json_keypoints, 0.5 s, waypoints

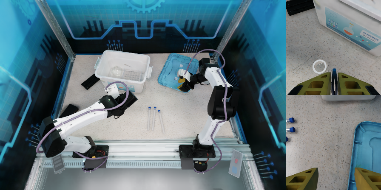R 383 -226 132, 15 68 -72, 98 -20 1, 40. L 256 154 183, 70 21 -68, 37 -93 9, 5. Camera -165 2 959, 50 0 -87, 0 -100 0
{"right": {"points": [365.3, -307.1, 218.8, 353.2, -219.6, 132.2, 412.3, -231.9, 132.6]}, "left": {"points": [172.4, 129.2, 265.1, 260.8, 142.7, 184.1, 251.6, 166.2, 181.9]}}

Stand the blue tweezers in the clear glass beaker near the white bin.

{"right": {"points": [365.3, -307.1, 219.0, 353.2, -219.5, 132.4, 412.3, -231.8, 132.8]}, "left": {"points": [169.2, 138.4, 252.1, 276.9, 163.8, 204.5, 270.0, 182.6, 203.2]}}
